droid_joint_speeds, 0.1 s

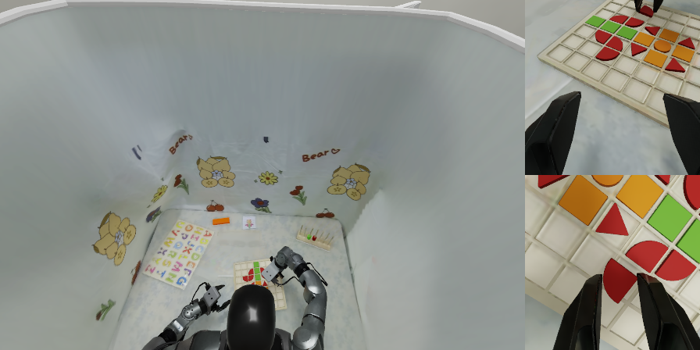R joints -75 -30 66 45 -3 -26 73, 289 -55 25, -20 30 -93, 71 70 7, 24. L joints 16 71 -18 -19 -40 -14 -21, 196 134 61, 55 -71 -44, -79 -62 0, 60. Camera -47 -3 1096, 66 1 -75, 3 -100 2

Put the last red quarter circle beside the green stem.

[0.01, -0.01, 0.01, -0.03, 0.00, 0.01, -0.01, 0.78, 0.00, 0.00, 0.00, 0.00, 0.00, 0.00, 0.00, 0.26]
